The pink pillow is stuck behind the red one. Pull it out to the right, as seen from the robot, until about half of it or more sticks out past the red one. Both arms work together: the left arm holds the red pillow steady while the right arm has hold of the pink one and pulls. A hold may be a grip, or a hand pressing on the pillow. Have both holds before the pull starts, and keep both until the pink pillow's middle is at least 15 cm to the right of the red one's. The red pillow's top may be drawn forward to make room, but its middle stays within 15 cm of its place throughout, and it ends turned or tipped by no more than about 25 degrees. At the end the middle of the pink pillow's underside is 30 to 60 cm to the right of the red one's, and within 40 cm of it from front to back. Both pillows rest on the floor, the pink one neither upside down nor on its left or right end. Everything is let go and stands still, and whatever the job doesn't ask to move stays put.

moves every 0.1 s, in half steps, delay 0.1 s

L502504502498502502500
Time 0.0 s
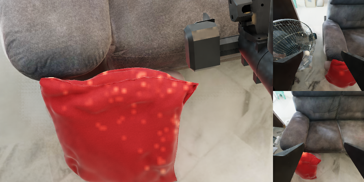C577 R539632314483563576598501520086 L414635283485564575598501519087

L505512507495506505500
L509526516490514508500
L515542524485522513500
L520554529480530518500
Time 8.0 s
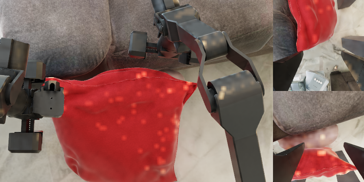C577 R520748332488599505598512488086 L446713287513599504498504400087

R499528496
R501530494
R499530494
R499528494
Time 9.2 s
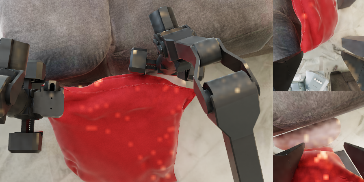C577 R520754323488599506598513488086 L446713287513599504498504400087

R500492469
R500492469
R500492471
R499492475
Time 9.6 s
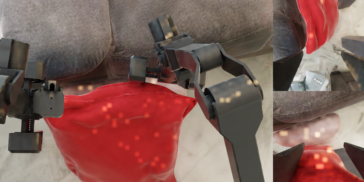C577 R519752318488599506598513488086 L446713287513599504498504400087

R501494478
R500496480
R500496482
R499494484
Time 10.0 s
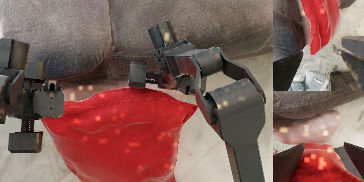C577 R519751314488599506598513488086 L446713287513599504498504400087

R499496484
R499496485
R501496488
R501498488
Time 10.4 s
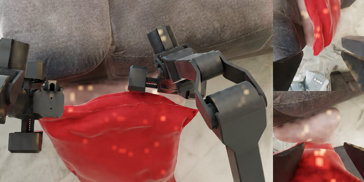C577 R519750311488599506598513488086 L446713287513599504498504400087

R501498488
R500496490
R500498490
R500498490
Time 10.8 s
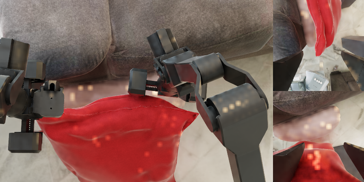C577 R519750310488599506598513488086 L446713287513599504498504400087

R500496490
R501496488
R501498488
R500496492
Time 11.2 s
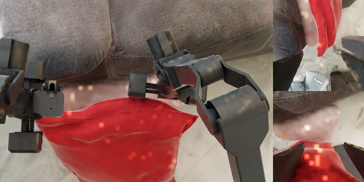C577 R519749308488599506598513488086 L446713287513599504498504400087

R500496490
R501498494
R499500496
hold
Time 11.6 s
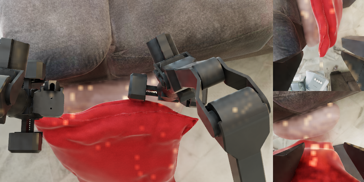C577 R519749307488599506598513488086 L446713287513599504498504400087

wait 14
L498512498500500500495
L497526495500498500495
L497532493
L497530495
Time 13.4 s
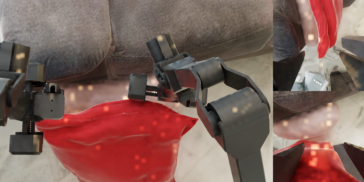C577 R519749307488599506598513488086 L446717286513599504498504400081

L497528497
L497528497
L498518500
L500520500502500500495
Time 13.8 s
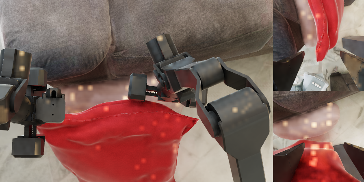C577 R519749306488599506598513488086 L445722285513599504499504400081

L500524500502500500495
L500528498500500500493
L500524500
L502522502
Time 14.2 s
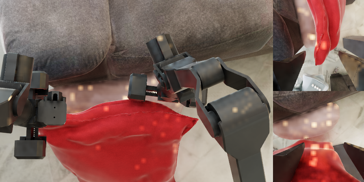C577 R519749306488599506598513488086 L445727285513599504499504400071

L502522500
L502520498
L500516500500500500495
L502514502500500500495
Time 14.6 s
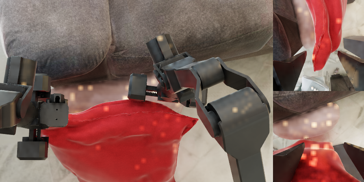C577 R519749306488599506598513488086 L445731285513599504498505400070

L502512502500500500494
L501512504
L500510502
L502508502
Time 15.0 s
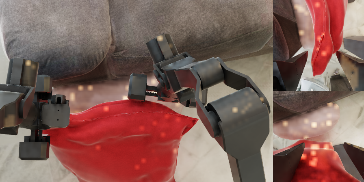C577 R519749306488599506598513488086 L446733285513599504498504400064

L502508502
L502508502
L502508502
L502508502
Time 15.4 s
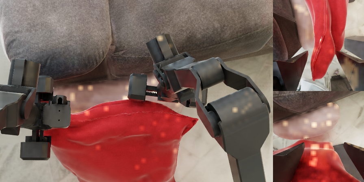C577 R519749306488599506598513488086 L446735285513599504498504400064

L500508502
L502508502
L502510502
L502508502
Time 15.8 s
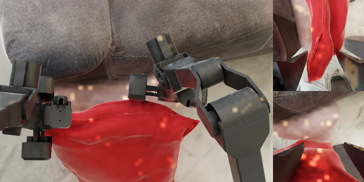C577 R519749307488599506598512488086 L446737285513599504498504400064

L502508502
L499506504502500500495
L502502502500502500495
L500500500500500500490
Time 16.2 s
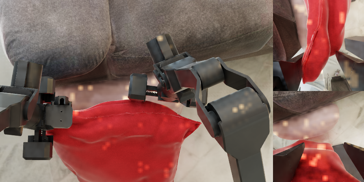C577 R519749307488599506598512488086 L446738285513599504498505400059

L500500500500500500490
L498500500500500500490
L500500502500500500490
L500502500500500500490
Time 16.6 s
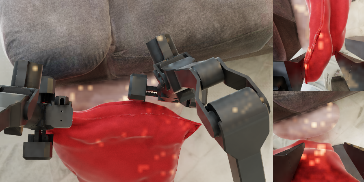C577 R519749306488599506598512488086 L446738285513599504498505400052

L500500500500500500490
L500500498500500500490
L500502498500500500495
L500502500500500500495
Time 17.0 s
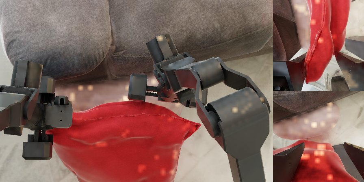C577 R519749306488599506598512488086 L446738285513599504498505400051

L500500502500500500495
L500500500500500500505
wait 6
R495502505504498501500 L499500487502500500500
R492504509506496501500 L501496478504500501500
R488506510506494501500 L500494471506500501500
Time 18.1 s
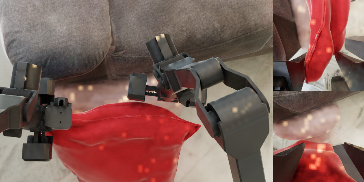C577 R518749307487599508598514489086 L446737283512599506498506400051

R487508512506492501500 L500494471506500499500
R485508511506492501500 L500494469506500499500
R487506512506492501500 L500496471
R487508512506492501500 L502494472506500499500
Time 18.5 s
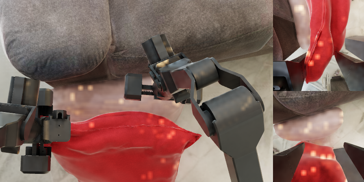C577 R515750309486598511599515494086 L446736277512599510498510401051

R490504508506494501500 L502496482
R492504509506494501500 L501498478504500501500
R488506508504494501500 L501494478506500499500
R486508509506492501500 L502494472506500499500
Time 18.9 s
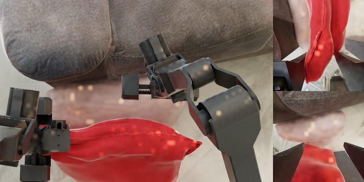C577 R513751312484598514599516500086 L446735272512598513498513401051

R488508510506492501500 L500494473506500499500
R487506512506492501500 L502494472
R487506512506492501500 L500494471506500499500
R485506511508492502500 L500496471506500499500
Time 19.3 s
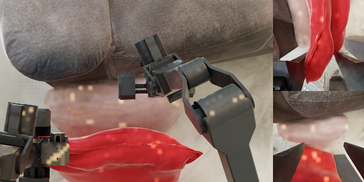C577 R511752314483597517598517505086 L446734267512598517498517401051

R491506506506494501500 L500498480
R486508507506494501500 L501496494
R481512510508490502500
R477514511510486502500
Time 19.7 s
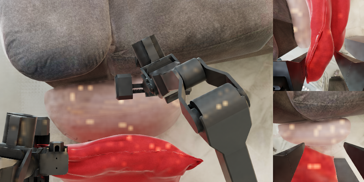C577 R508754316481596520598517511086 L446733264512598518498518402050

R475514511512486503500
R484510507508492502500 L501498504
R483512503506498499500
R482516500
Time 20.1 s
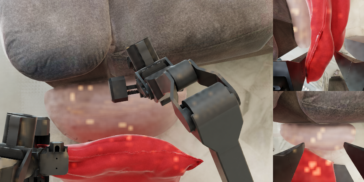C577 R504756317478594524597518519086 L446733264512598518498518402050

R477520501506500499500
R475520501506500499500
R476520499506500501500
R478518499506502499500
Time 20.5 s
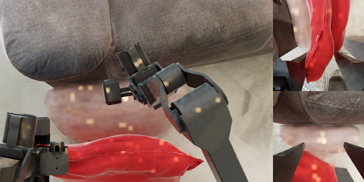C577 R499760317479594528597516520086 L446733264512598518498519402050

R477518501506502499500
R480520500506500499500
R478520495506500499500
R478520495
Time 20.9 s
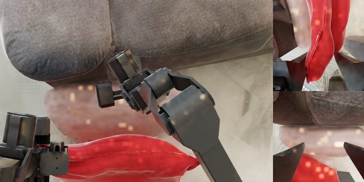C577 R495764317479592532597515520086 L446733264512598518498519402050

R478520497506502499500
R478520495506500499500
R478520497506500499500
R478518497506500501500
